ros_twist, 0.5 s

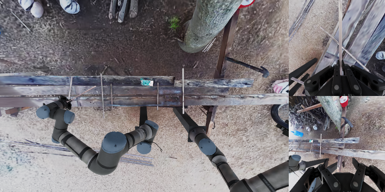R 288 -575 400, 32 38 -87, 12 -93 -36, 88. L 355 851 87, -2 3 -100, 88 47 0, 11. Camera 618 251 1147, -21 -1 -98, -1 -100 1

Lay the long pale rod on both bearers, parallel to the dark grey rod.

right_twist: {linear: {x: 0.000, y: 0.000, z: 0.000}, angular: {x: 0.00, y: 0.00, z: 0.00}}
right_gripper: {position: 0.088}
left_twist: {linear: {x: 0.049, y: -0.070, z: 0.001}, angular: {x: 0.00, y: 0.00, z: -0.06}}
left_gripper: {position: 0.000}
